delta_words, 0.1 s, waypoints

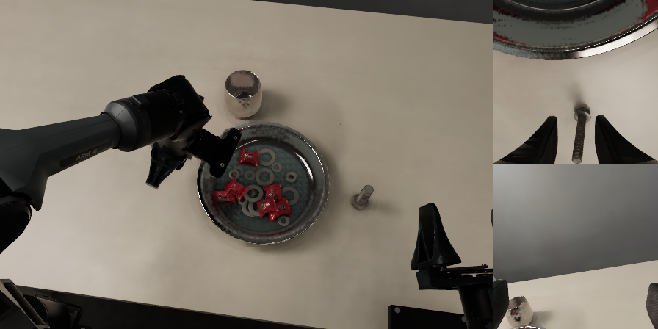R 261 492 160, -7 -4 100, 95 31 8, 100. L -124 669 337, -19 96 22, -41 13 -90, 27. Camera 741, 0 91 42, 100 0 0

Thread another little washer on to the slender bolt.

R right 0 L right 15 near 3 tipnear 1 ccw 12 tipright 4 close 1
